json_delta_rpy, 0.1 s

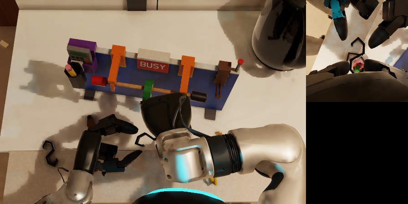R 264 30 157, -7 16 -98, 85 52 2, 21, tips -30 70 126, -26 99 122, -56 44 54. L 243 70 152, 31 -94 -16, 95 31 0, 34, tips 7 64 131, 4 105 135, 43 41 59. Camera 16 30 871, 40 2 -92, 10 -100 2

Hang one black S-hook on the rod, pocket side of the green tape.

{"right": {"grip": 0.05}, "left": {"position": {"x": 0.8, "y": -0.4, "z": -0.9}, "rotation": {"roll": 0.1, "pitch": -0.1, "yaw": -0.1}, "grip": 0.41}}
